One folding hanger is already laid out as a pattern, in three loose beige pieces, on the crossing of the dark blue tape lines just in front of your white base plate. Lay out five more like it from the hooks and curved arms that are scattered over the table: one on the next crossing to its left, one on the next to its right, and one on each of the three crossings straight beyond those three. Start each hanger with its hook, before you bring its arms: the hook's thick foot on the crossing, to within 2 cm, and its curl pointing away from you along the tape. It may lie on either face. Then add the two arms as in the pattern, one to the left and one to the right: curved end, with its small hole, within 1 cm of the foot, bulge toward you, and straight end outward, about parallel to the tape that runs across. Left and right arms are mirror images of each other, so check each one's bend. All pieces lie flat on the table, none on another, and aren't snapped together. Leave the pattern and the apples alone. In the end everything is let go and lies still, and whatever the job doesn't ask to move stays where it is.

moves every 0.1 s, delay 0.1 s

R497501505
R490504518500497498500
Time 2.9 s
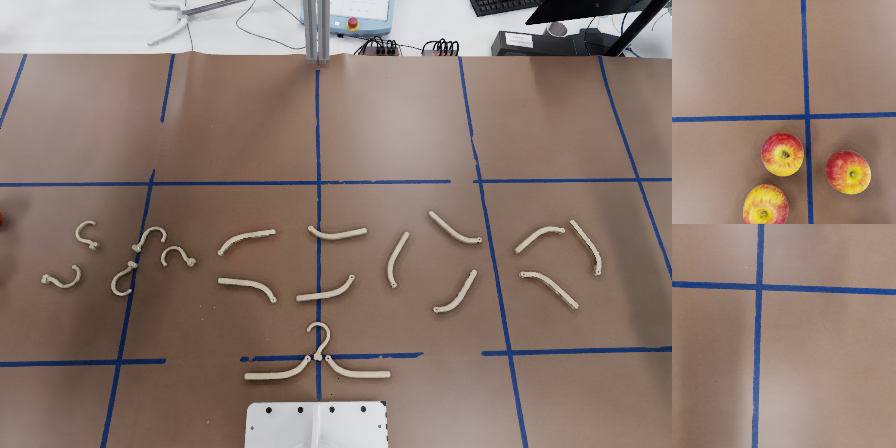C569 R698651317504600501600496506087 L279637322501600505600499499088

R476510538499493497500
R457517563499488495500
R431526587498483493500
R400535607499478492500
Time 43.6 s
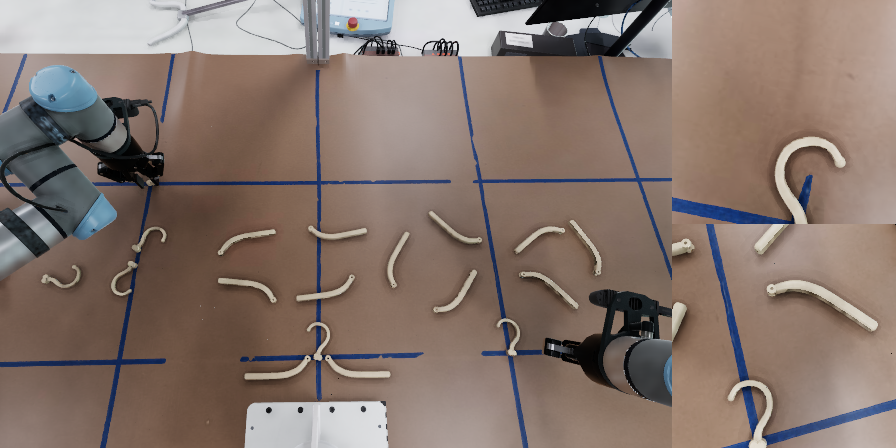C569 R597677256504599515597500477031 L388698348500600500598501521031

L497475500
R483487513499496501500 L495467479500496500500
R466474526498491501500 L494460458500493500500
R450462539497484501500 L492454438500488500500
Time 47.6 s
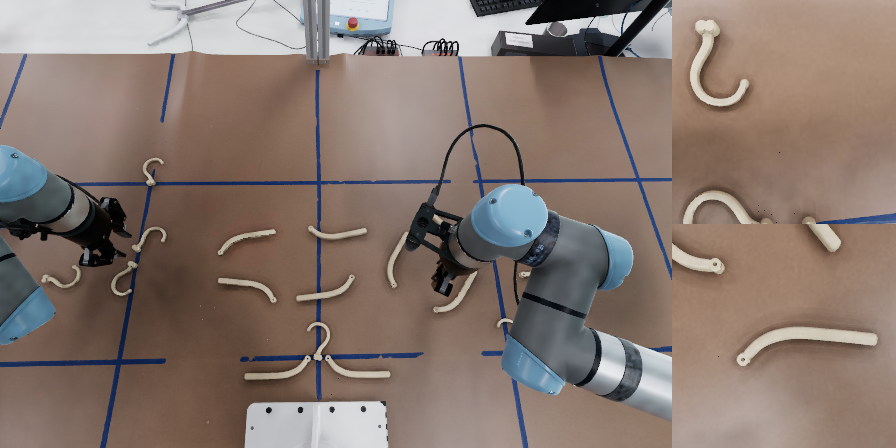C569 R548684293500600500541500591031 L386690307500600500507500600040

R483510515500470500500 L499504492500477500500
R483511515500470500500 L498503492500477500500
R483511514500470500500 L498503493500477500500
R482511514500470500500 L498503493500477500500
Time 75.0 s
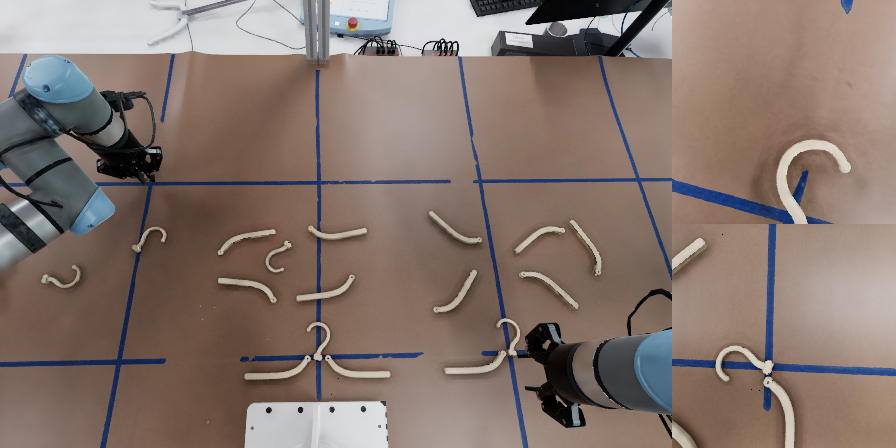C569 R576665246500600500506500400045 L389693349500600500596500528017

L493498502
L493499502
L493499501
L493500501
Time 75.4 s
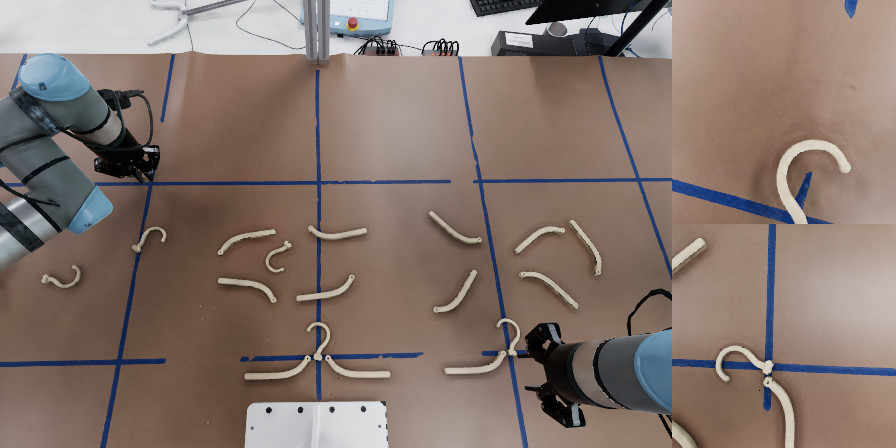C569 R576665246500600500506500400045 L388693349500600500596500528017

L494500501
L494500501
L494500501
L493500501
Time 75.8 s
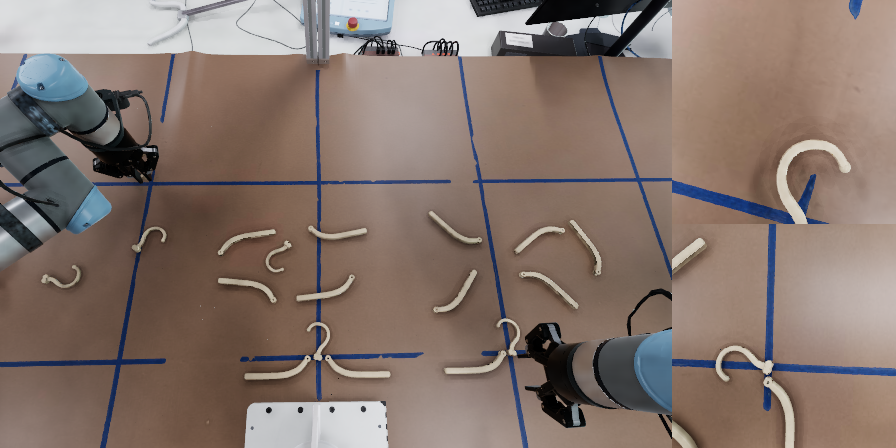C569 R576665246500600500506500400045 L388693349500600500596500528017

L493500502
L493500502
L493500502
L493500501
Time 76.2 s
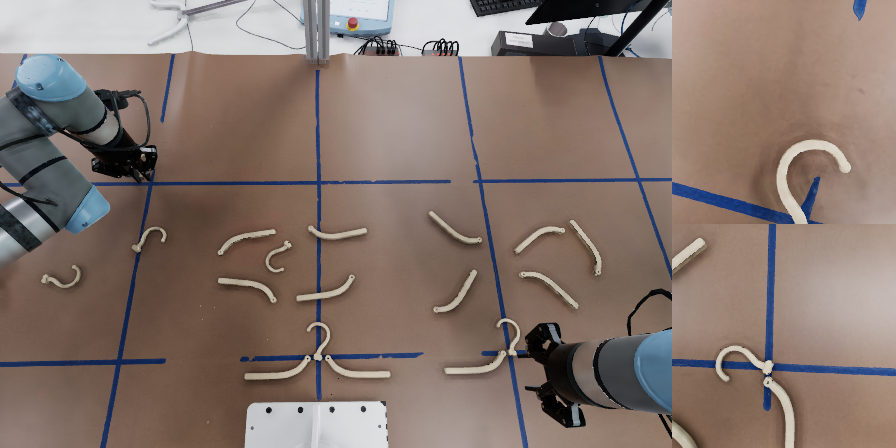C569 R576665246500600500506500400045 L387693349500600500596500528017

L493500501
L493500501
L494500501
L495499501
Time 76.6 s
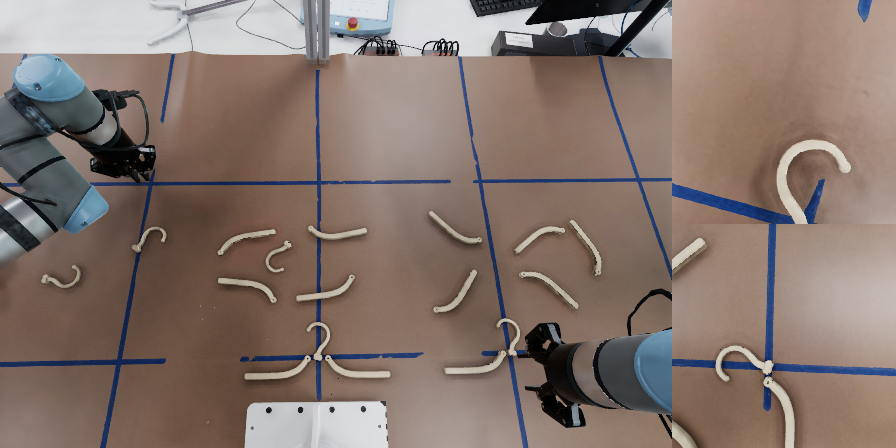C569 R576665246500600500506500400045 L386694349500600500596500528017

L496499501
L496499501
L497499501
L497499500
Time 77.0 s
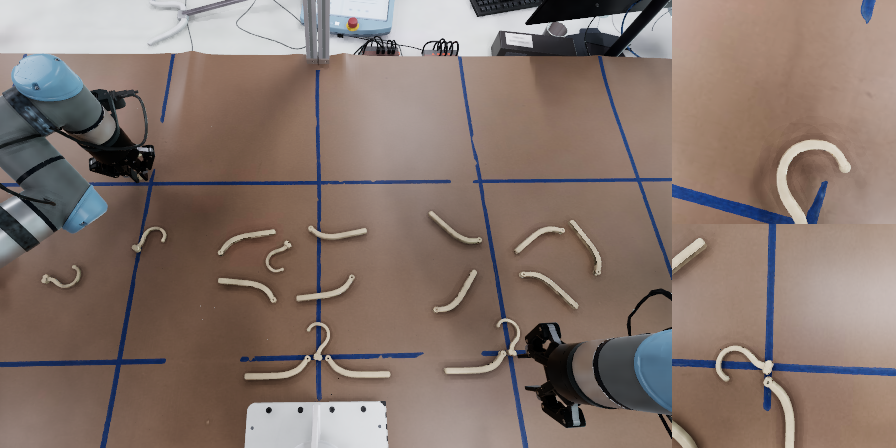C569 R576665246500600500506500400045 L385694350500600500596500528017

hold
hold
hold
hold
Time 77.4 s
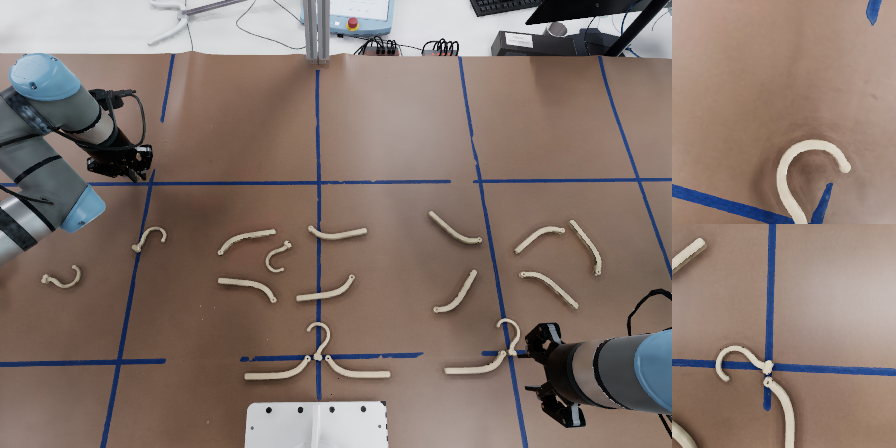C569 R576665246500600500506500400045 L384694350500600499596500528017

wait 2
L505502499
L509503498500501500490
L512505496500502500490
L516506495500503500490
L514509496500504500490
L511511497500504500490
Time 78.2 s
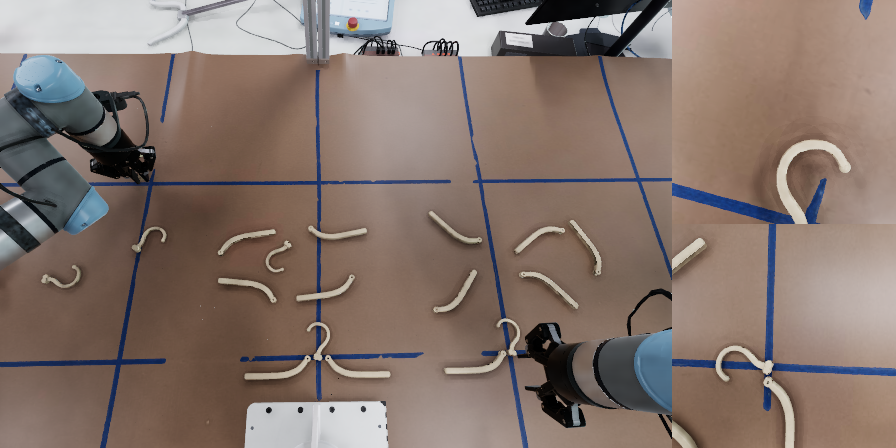C569 R576665246500600500506500400045 L386694349500600499596500527017

L508513498500503500490
L505514499
L503511499
L503508499
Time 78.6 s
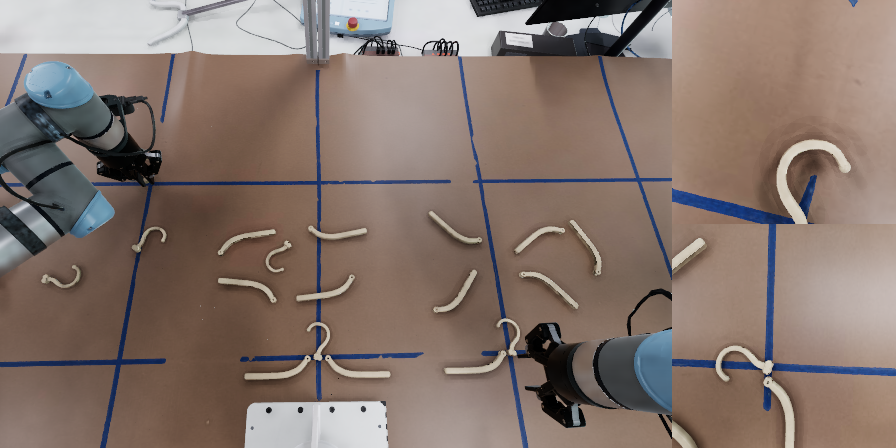C569 R576665246500600500506500400045 L388697349500600500597500525017

L502505499
L502503500
L502503500500500500514
L502503500500500500514
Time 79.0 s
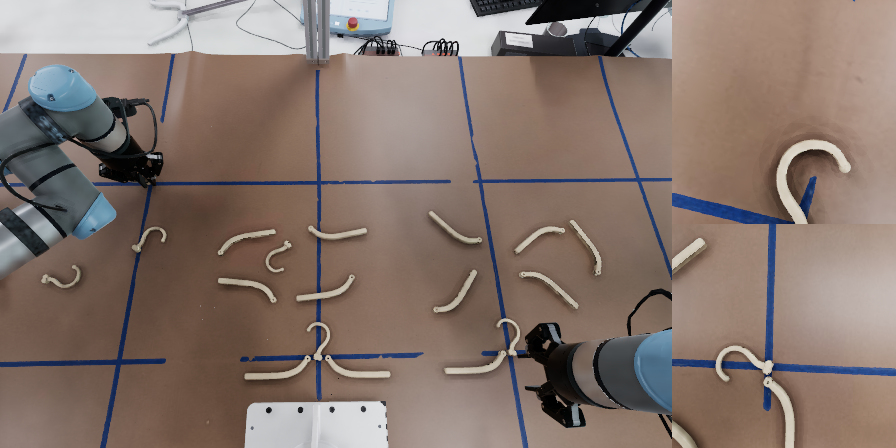C569 R576665246500600500506500400045 L388698348500600500597500525017

L501496500500500500514
L501489500500500500514
L500483500500500500514
L500477500
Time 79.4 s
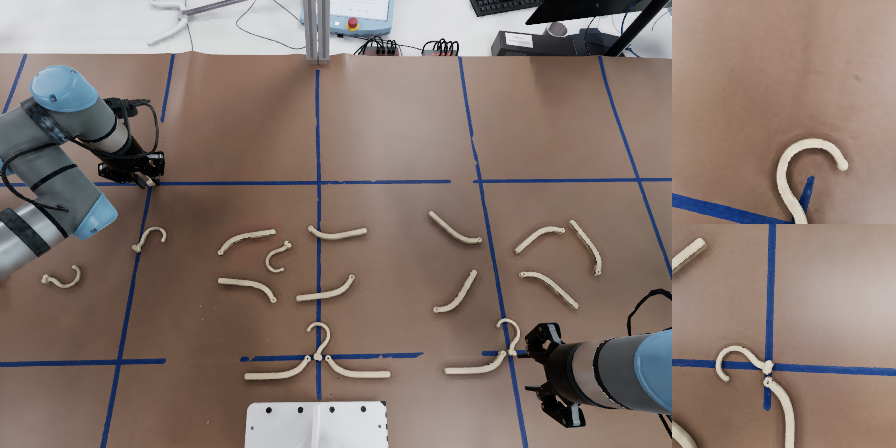C569 R576665246500600500506500400045 L389698348500600499597500525031

L498475501
R497492514500504500487 L496472486500502500500
R494483528500508500487 L495469472500503500500
R493488531500514500487 L494475468500506500500
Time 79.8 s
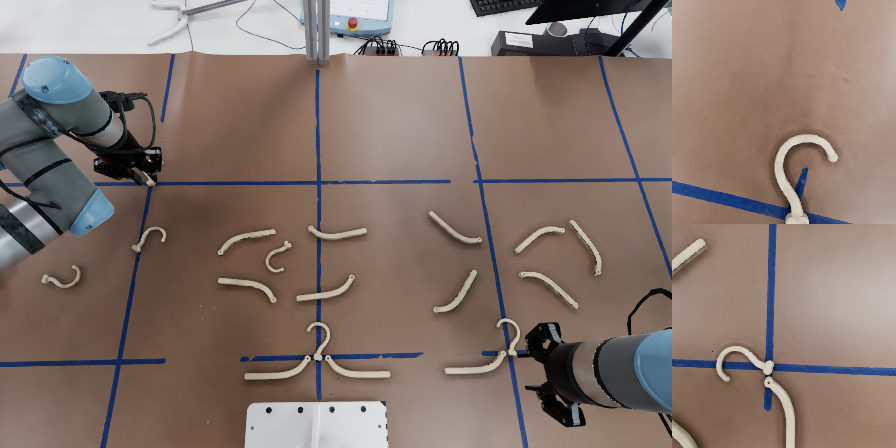C569 R576664247500600500505500400045 L389692347500600499597500524031

R492494530500519500490 L495483469500508500500
R493503525500523500500 L496492473500509500508
R495511521500526500500 L497498476500510500508
R495515519500527500500 L497501478500510500508
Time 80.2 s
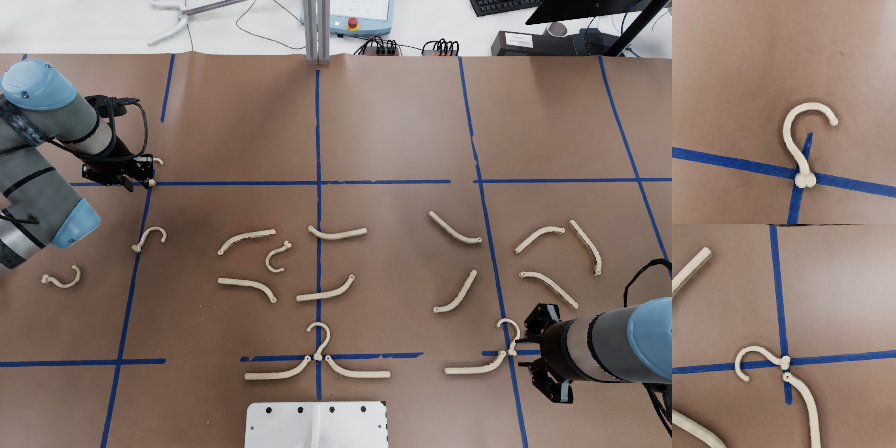C569 R574663254500600500491500400032 L388688340500600500598500518031

R496517518500528500500 L497502479500511500508
R496517518500528500500 L497503479500511500500
R496518518500528500500 L497503479500511500500
R496518517500528500500 L497503480500511500500
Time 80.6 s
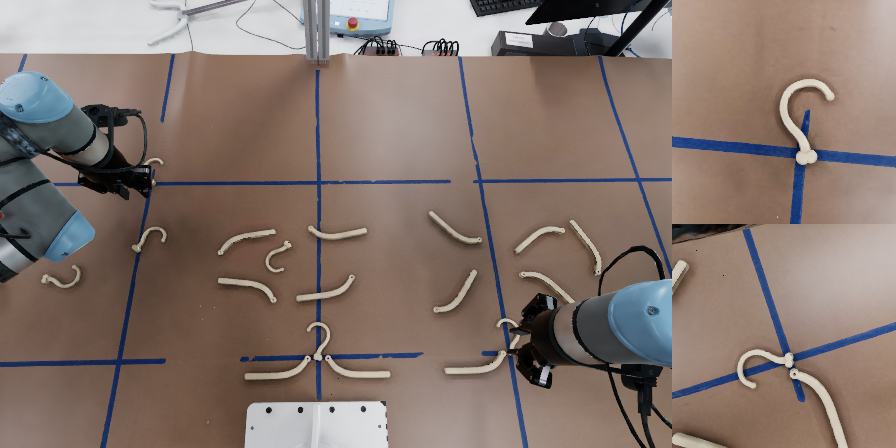C569 R573666259500600500469500405032 L388688335500600500600500510040

R495518517500528500500 L497503480500511500500
R495518517500527500500 L497503480500511500500
R495518517500527500500 L497503480500511500500
R495518517500527500500 L497504480500511500500
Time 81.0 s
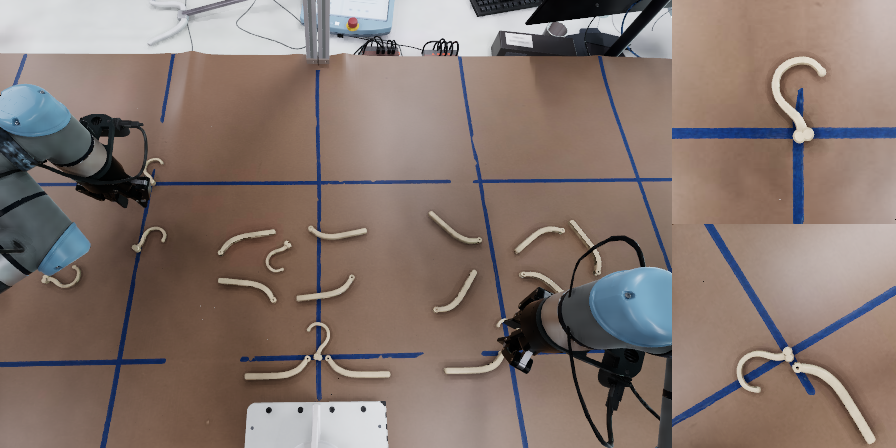C569 R572671263500600500448500415032 L388689331500600500600500501039

R496518517500528500500 L497504480500511500500
R496518517500528500500 L497504480500511500500
R496518517500528500500 L497503480500511500500
R496518517500528500500 L498503480500511500500
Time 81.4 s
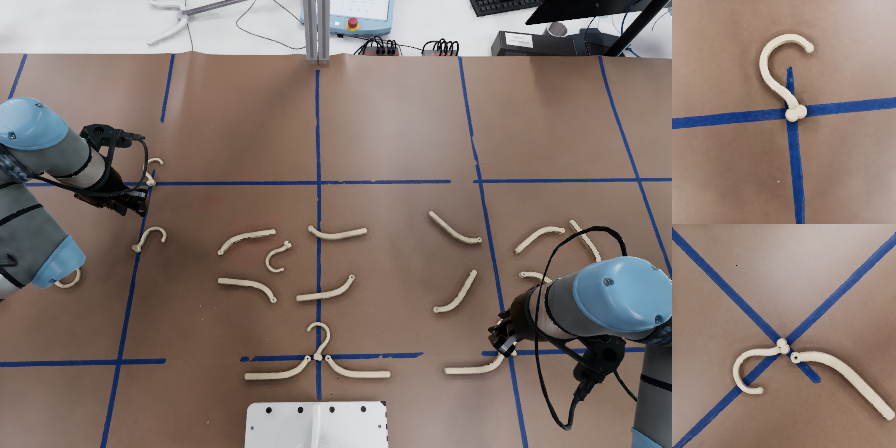C569 R571675267500600500430500429032 L387690326500600500600500492039

R496518517500528500500 L498503480500511500500
R495518517500528500500 L498503480500511500500
R495518517500527500500 L497503480500511500500
R495518517500527500500 L497503482500511500500
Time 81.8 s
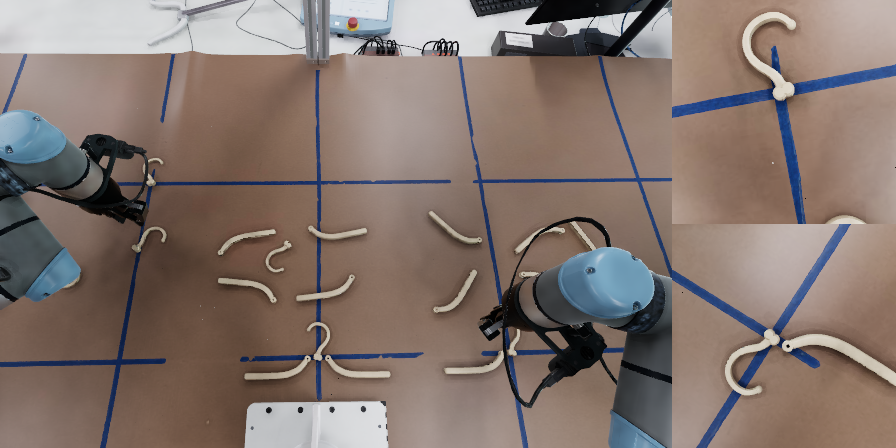C569 R570679270500600500415500447032 L387691322500600500598500483039

R496518517500527500500 L497502483500511500500
R496518518500528500500 L498502484500511500500
R496518517500528500500 L498502486500511500500
R497514514500521500500 L498501489500509500500
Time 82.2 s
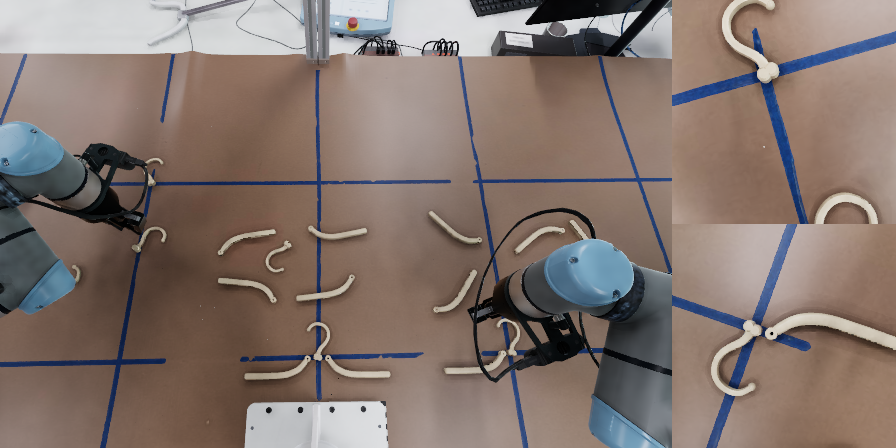C569 R569684274500600499406500467032 L387692317500600500597500474039

R497513513500521500500 L498501490500509500500
R497512512500520500500 L498501491500508500500
R497510510500517500500 L499500493500507500500
R497510510500519500500 L499501493500507500500
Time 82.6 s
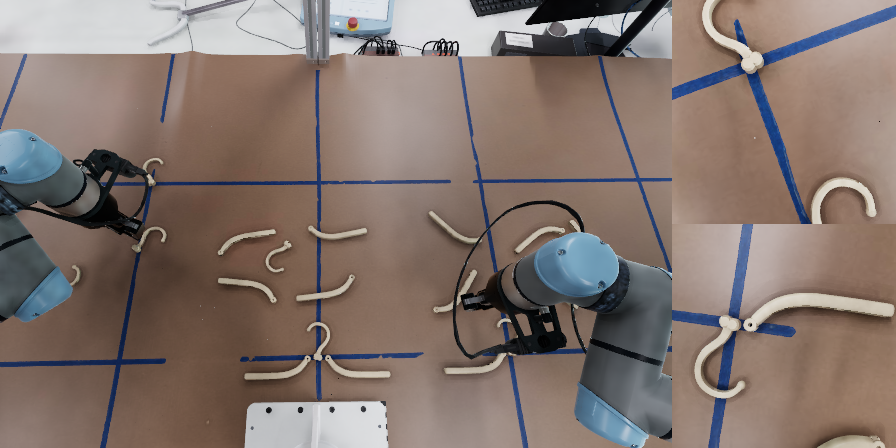C569 R568687278500600499401500485032 L386693315500600500594500467039

R497510510501520500500 L499501493500508500500
R497508508501517500500 L499501494500507500500
R498508508500519500500 L499501494500508500500
R498508508500520500500 L499502494500508500500
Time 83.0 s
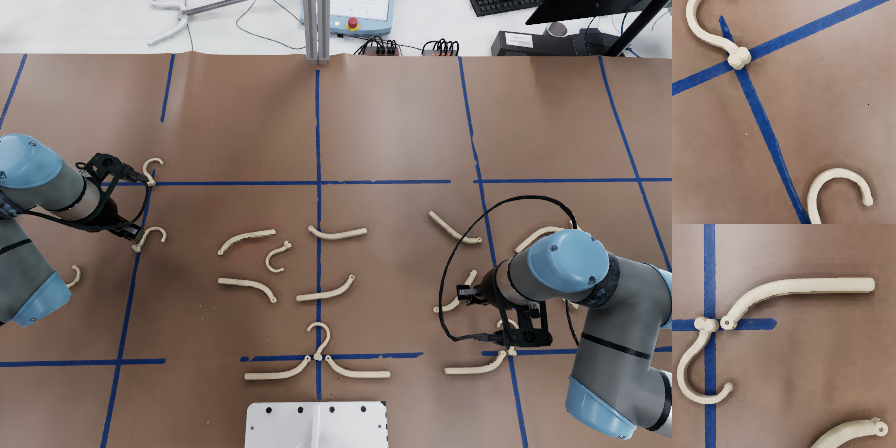C569 R568689279500600500400500499032 L386693314500600500592500462039

R498507507500517500500 L499501495500507500500
R498507507500519500500 L498502495500507500500
R498506506500519500500 L498501496500508500500
R498505505500517500500 L498501497500507500500
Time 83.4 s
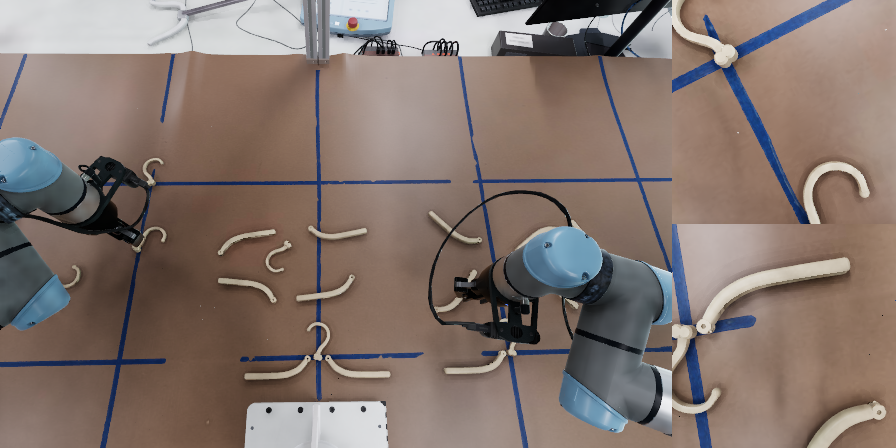C569 R567691281500600500401500516032 L386694312500600500590500456039

R498505505500519500500 L499501496500508500500
R498505505500520500500 L499501496500508500500
R499504504500517500500 L499501497500507500500
R499504504500519500500 L499501497500507500500
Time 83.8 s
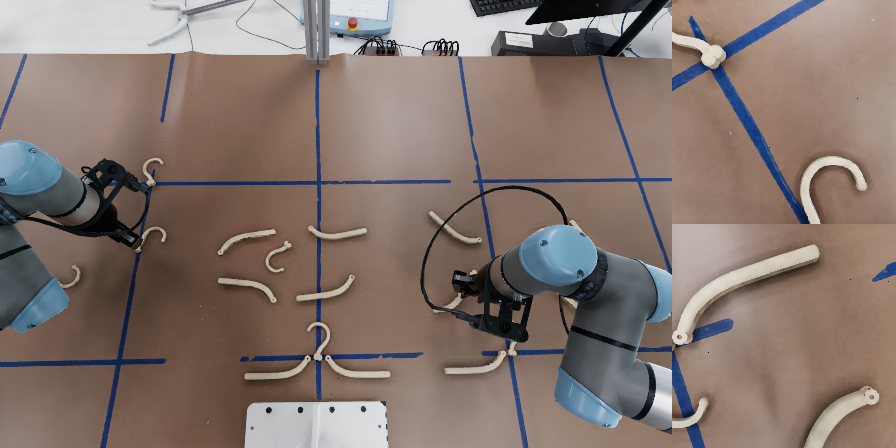C569 R567692282500600500405501531032 L386694312500600500587500450039

R499504504500520500500 L499501497500508500500
R499503504500517500500 L499500497500507500500
R499503504500518500500 L499501497500507500500
R499503504500518500500 L499501496500507500500
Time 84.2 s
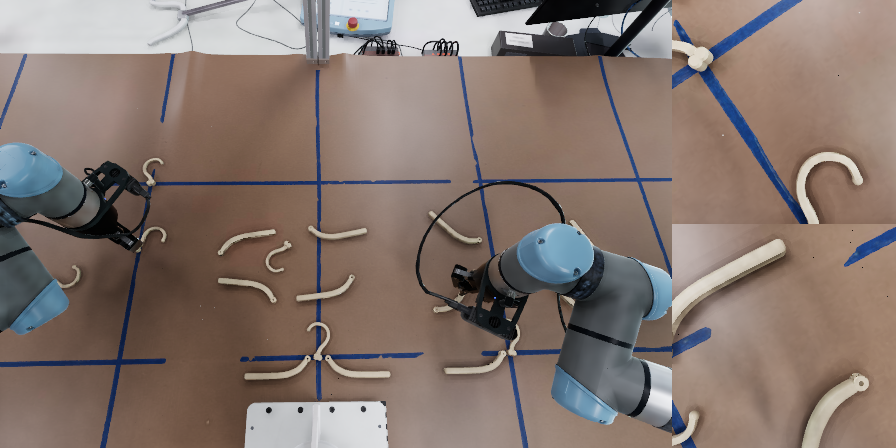C569 R567693283500600500411501545032 L386695311500600500583500445039

R499503503500517500500 L499501497500507500500
R499503503500512500500 L499501497500505500500
R499503503500508500500 L499500497500503500500
R499503503500504501500 L499500497
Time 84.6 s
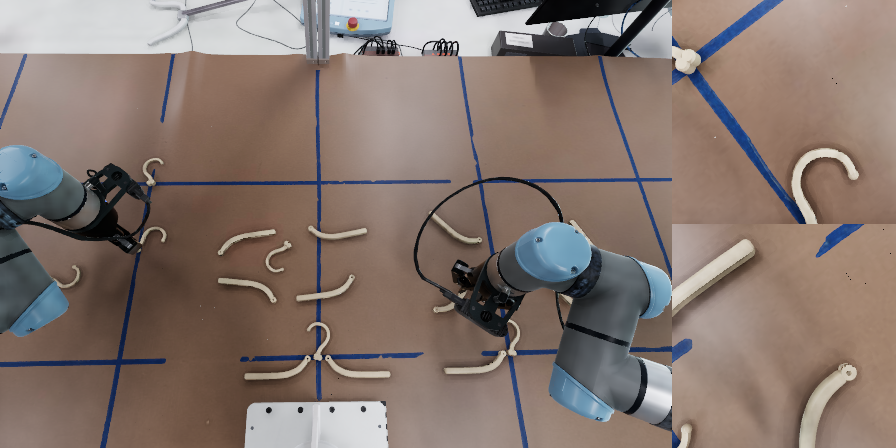C569 R567694284501600499417501556032 L386695311500600500580500441039

R499503503 L499500497
R498503503 L498501497
R498503503 L498501497
R498503503 L498501497
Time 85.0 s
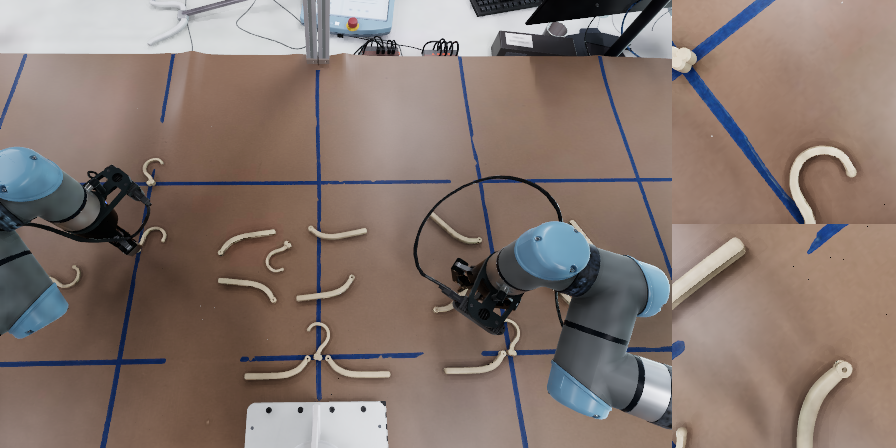C569 R567694285500600499419500558032 L386695310500600500580500440039

R499503503 L499501497
R499503503 L499501497
R499503503 L499500497
R499502503 L499500498
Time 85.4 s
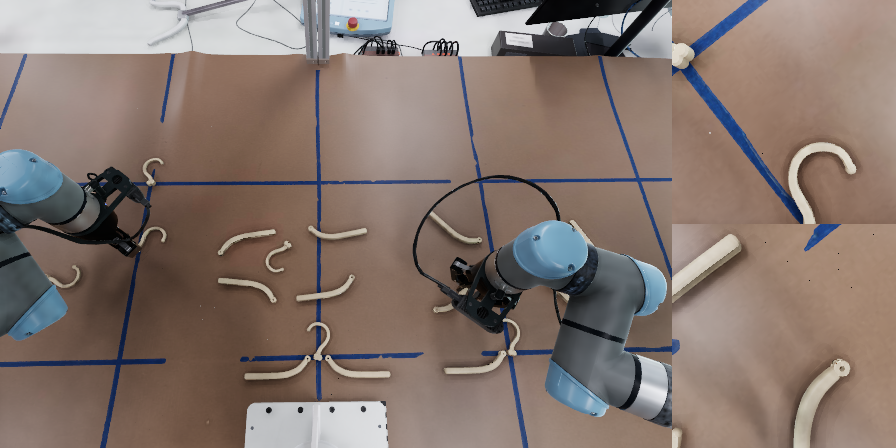C569 R566695285500600499419500559032 L386696309500600500580500440039

R499501502
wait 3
R500502501 L503499497
R500505501500501500500 L506499495
R500507500 L506503494
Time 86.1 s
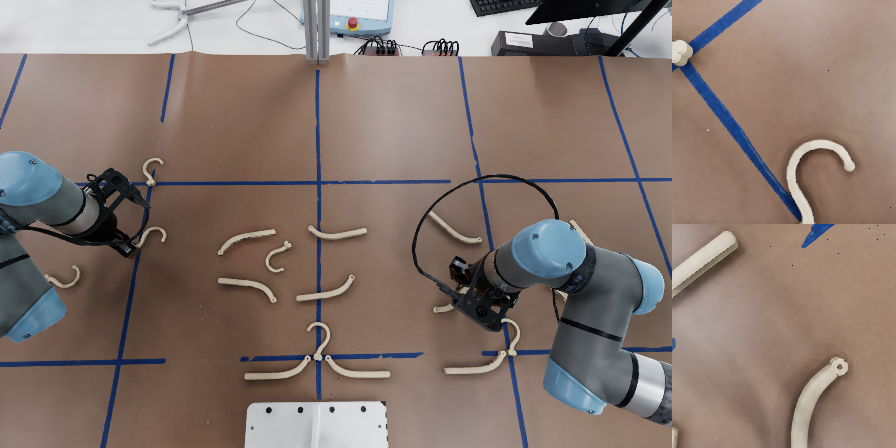C569 R566696286500600499419500559032 L386696309500600500580500440039

R500508500 L505507495
R499509500 L503510496
R499510499 L502512498
R499508499 L501510499
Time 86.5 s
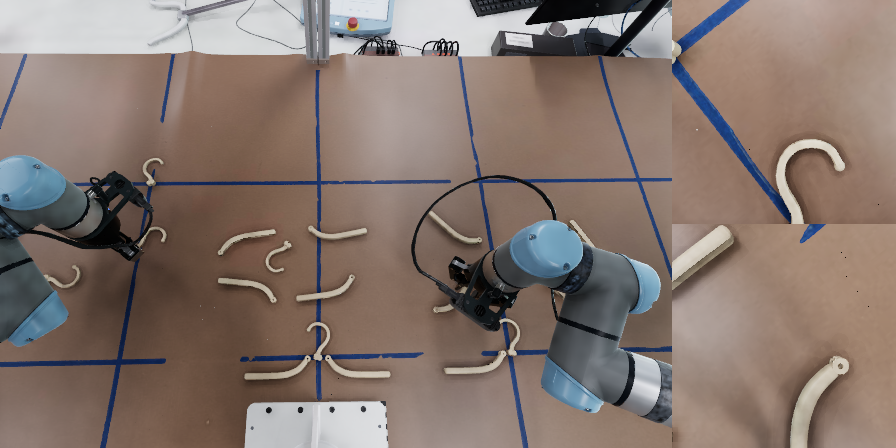C569 R566697286500600499419500559032 L387697307500600500580500440039

R500505499 L501507500
R500504499500500500468 L501505500500500500461
R500503499500500500468 L501504500500500500461
R500502499500500500468 L501503501500500500461
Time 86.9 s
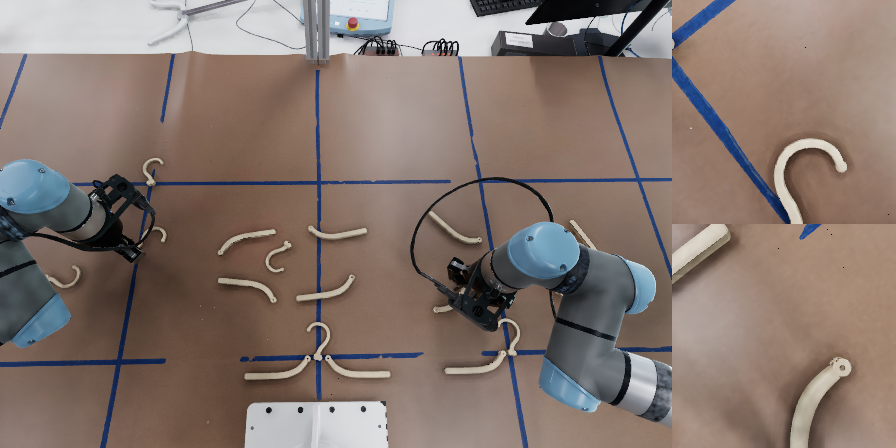C569 R566699286500600499420500559032 L387699307500600500580500440039

L501502501
R499486499500500499481 L501486501500500500470
R499471499500500499489 L500471500500500500483
R508459491500501499489 L519459508500499500483
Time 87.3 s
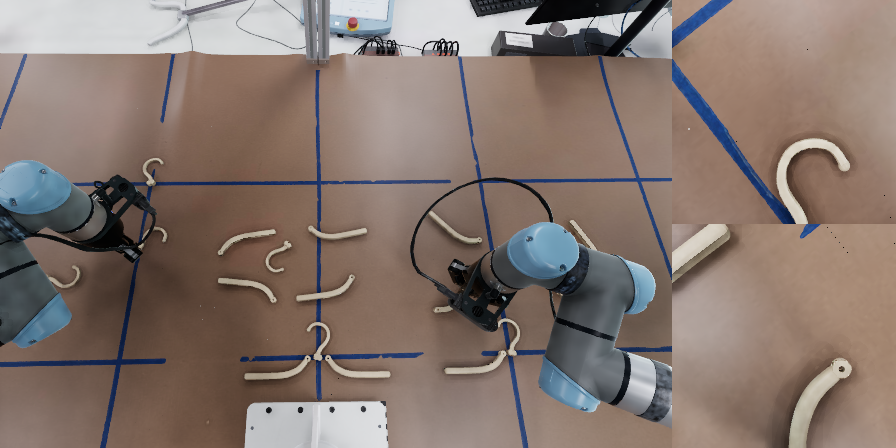C569 R566699286500600499420500559011 L388699307500600500580500440017

R517452484500502500489 L535452516500498500483
R526450477500504500490 L552450524500496500490
R531449472500506500490 L565448529500495500490
R525461477500505500490 L553460524500495500490
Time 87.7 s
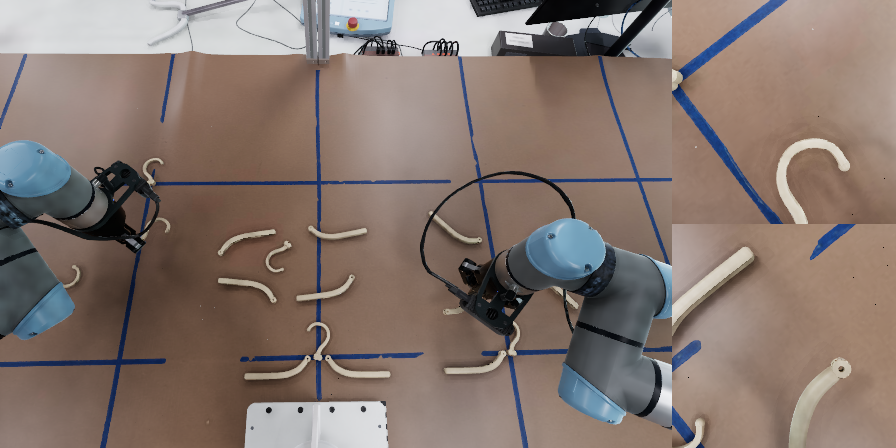C569 R568690284500600499420501560011 L393690309500600500581500441017

R526461476500506500490 L555460525500495500490
R527460475500506500490 L558459526501494500490
R530456472500506500490 L564455529501493500490
R532453469500507500490 L570452531501493500490
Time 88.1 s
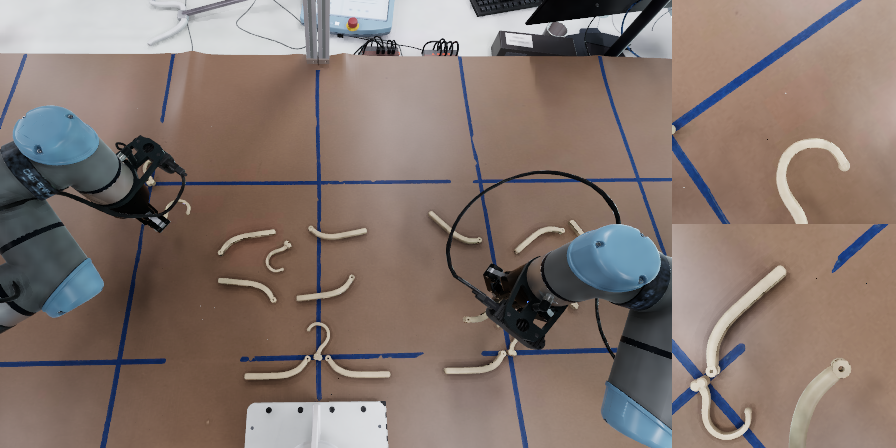C569 R576679277500600499423500564011 L408679316499600500583500445017

R525463475500505500490 L555461525500494500490
R526462475500506500490 L556461525500494500490
R527461474500506500490 L557460526500494500490
R523472478500507500490 L550471523500493500490
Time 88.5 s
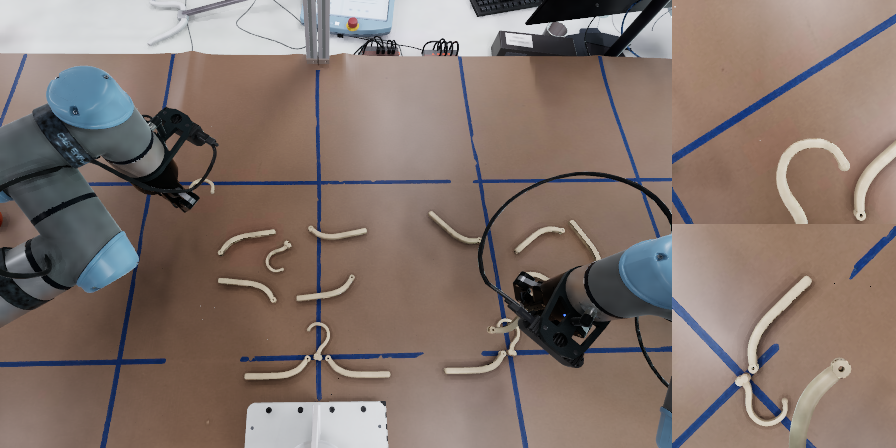C569 R582670272500600499426501568011 L421670322500600500586500449017

R519483481500507500490 L542482520500493500490
R514495485500507500490 L533494516500493500490
R511503488500507500490 L526502513500492500490
R510507490500507500490 L523507511500492500490
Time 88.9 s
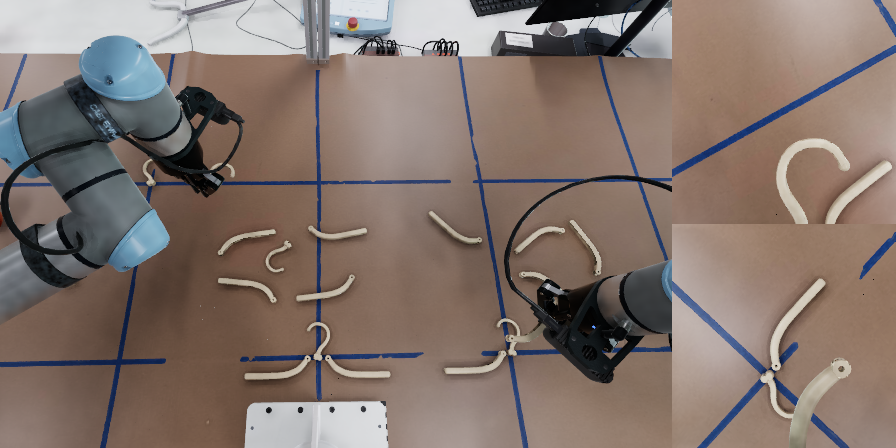C569 R588664267500600499430501572011 L433664328500600500588500453017

R509510491500508500490 L522509509500492500490
R510512491500508500490 L522510509500493500490
R510513492500508500490 L521511509500493500490
R509513492500508500490 L521511509500493500490
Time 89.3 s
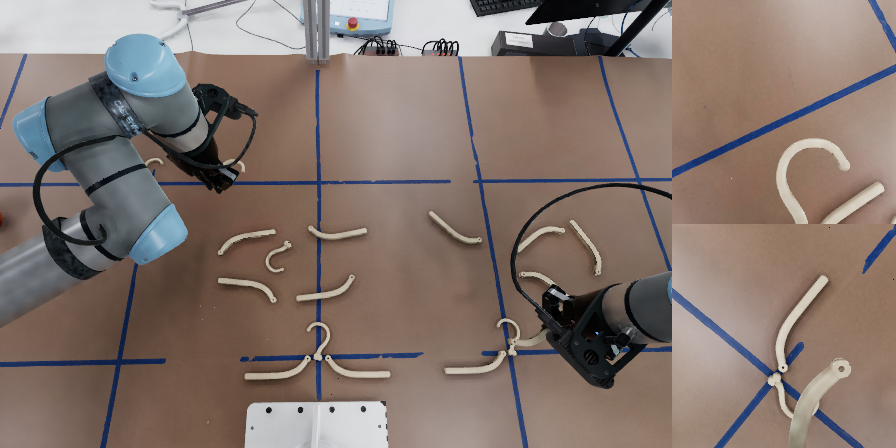C569 R590666264500600499435500576011 L439666331500600500592500460017

R509513492500508500490 L521511509500493500490
R509513491500508500490 L521511509500492500490
R510512491500508500490 L521511509500492500490
R510512491500507500490 L521511509500492500490
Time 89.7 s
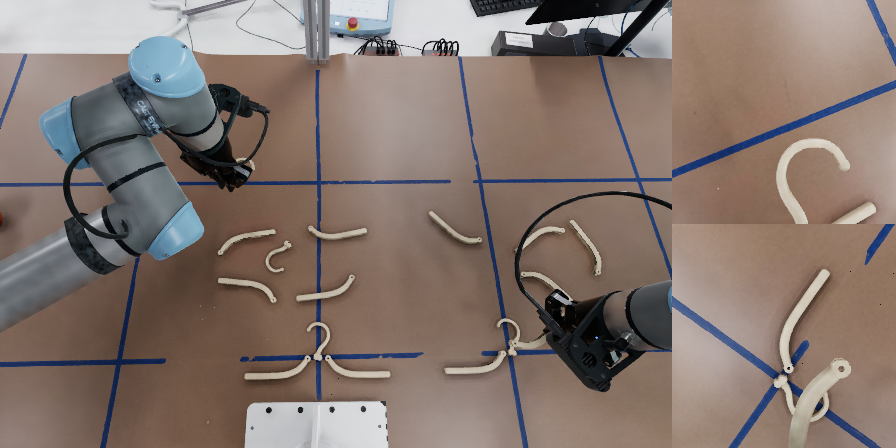C569 R592669263500600500440500580011 L443668333500600500594500465017

R510512491500507500490 L521512509500493500490
R510513492500507500490 L521512509500493500490
R510513492500508499490 L521512509500493500490
R509513492500508499490 L521511509500493500490
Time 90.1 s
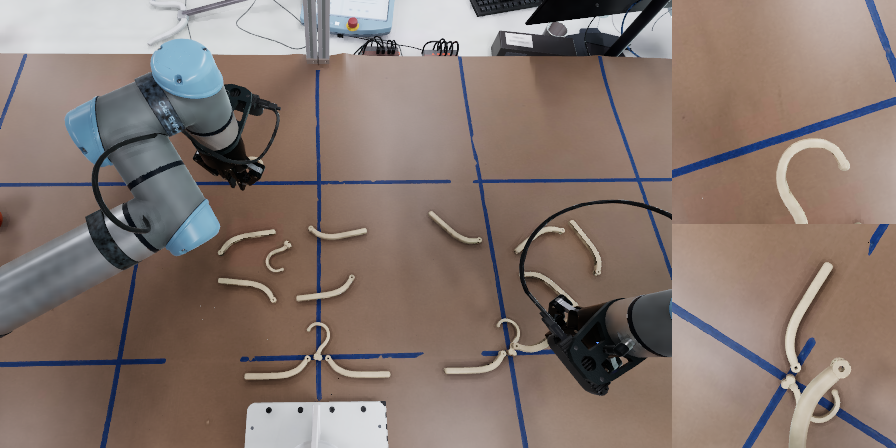C569 R594672261499600500445500584011 L448671335499600500596500471017

R509513492500508499490 L521511509500492500490
R509513491500508500490 L521511509500492500490
R510513491500508500490 L521511508500492500490
R510513491500508500490 L521511508500492500490
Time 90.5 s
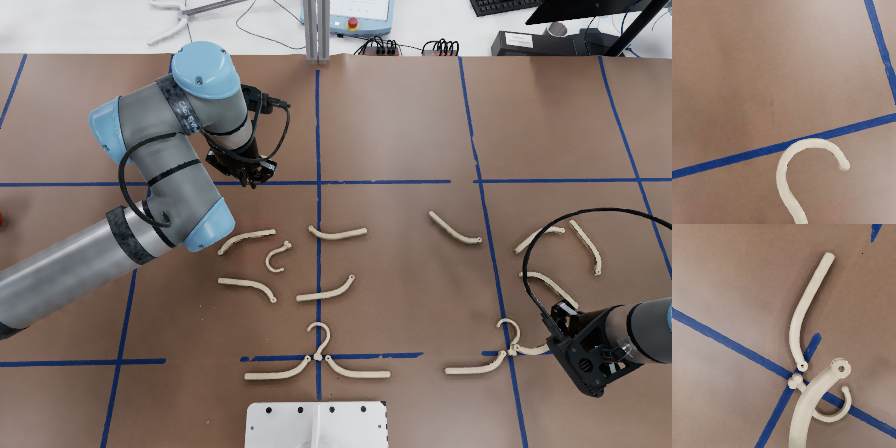C569 R596675259500600500451500587011 L452674337499600500597501477017

R510513491500508500490 L521511508500493500490
R510512492500507500490 L521511509500493500490
R510512492500507500490 L521511509500493500490
R509512492500507500490 L522511509500493500490
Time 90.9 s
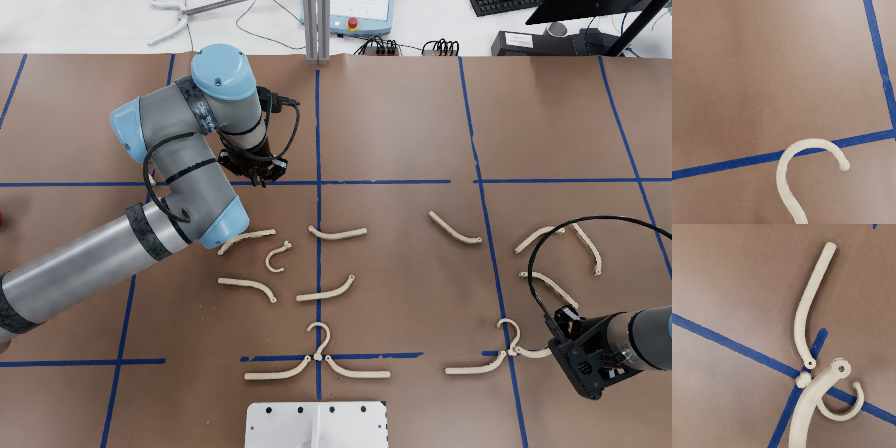C569 R598678257500600500457500590011 L458677339499600500599501484017

R509513492500508500490 L522511509500492500490
R509513491500508500490 L522511509500492500490
R510513491500508499490 L521511509500492500490
R510512491500508499490 L521511509500493500490
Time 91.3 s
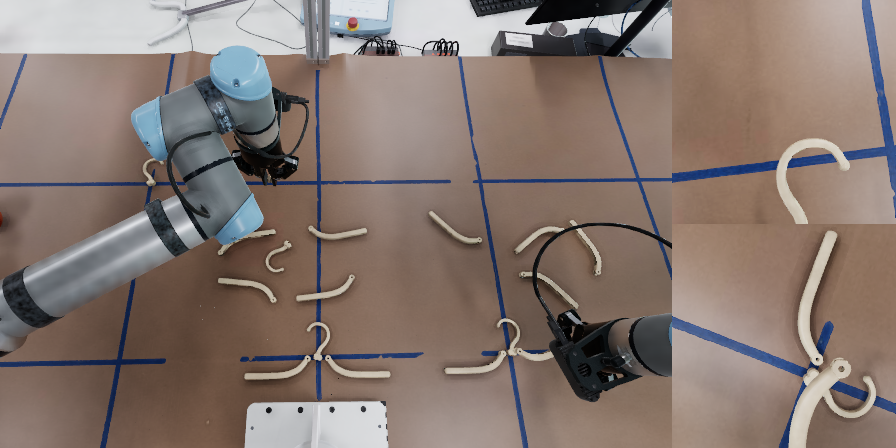C569 R600681255499600500463500593011 L463680342499600500600501490017

R510512492500508499490 L521511509500493500490
R509512492500508500490 L521511508500493500490
R509512493500508500490 L521511508500493500490
R508511493500507500490 L521511508500492500490
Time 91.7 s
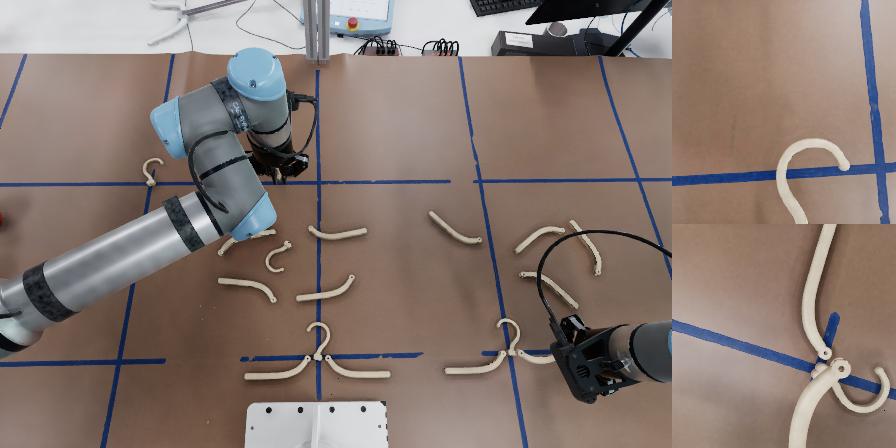C569 R603684253500600500469500595011 L467683344499600500600501496017

R508510493500507500490 L521511509500492499490
R507509494500507500490 L521511509500492499490
R507509494500508500490 L521511509500493500490
R506506495500506500490 L517508507500495500490
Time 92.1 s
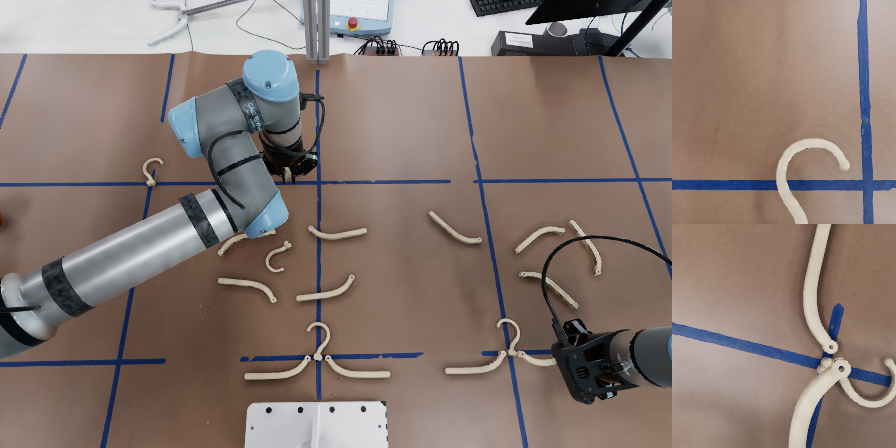C569 R604687252500600500475500597011 L472686346500600500600500503017

R505506496500506500490 L516508506500495500490
R505505496500506500490 L515507506500495500490
R504504497500505500490 L513506505500495500490
R504504497500505499490 L513506505500495500490
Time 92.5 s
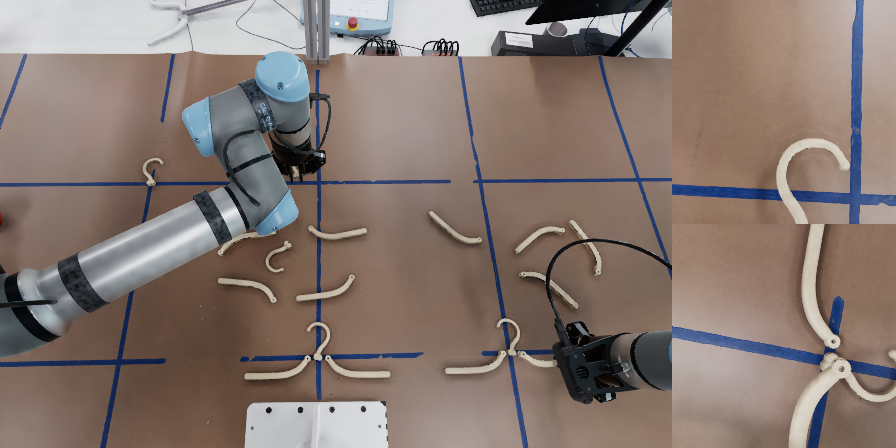C569 R605688251499600500480500598011 L476688348500600500600500507017

R504504497500505499490 L513506505500494500490
R504504497500504499490 L510504504500495500490
R504504497500505500490 L510504504500495500490
R504504497500506500490 L510504504500495500490
